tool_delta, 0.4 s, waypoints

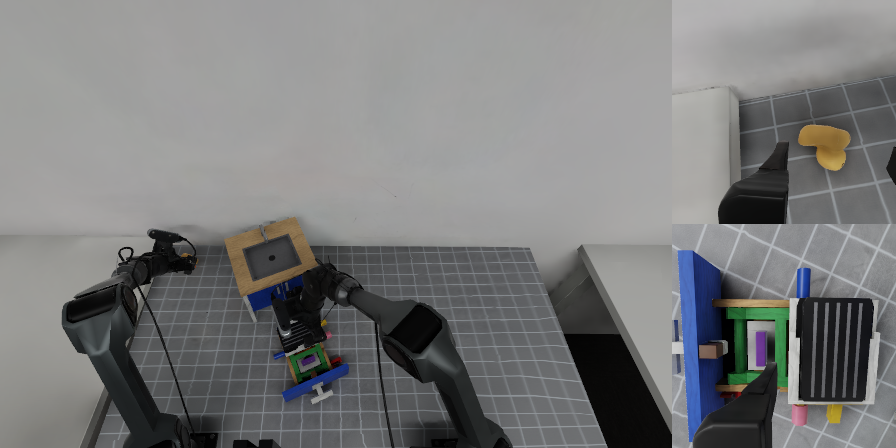R -87 873 367, -24 97 -9, -40 -1 92, 99. L -466 895 591, 5 77 64, 97 11 -21, 74. Camera 965, 0 78 63, 100 0 0

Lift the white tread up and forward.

R499500540500500500501 L500499500500500500501
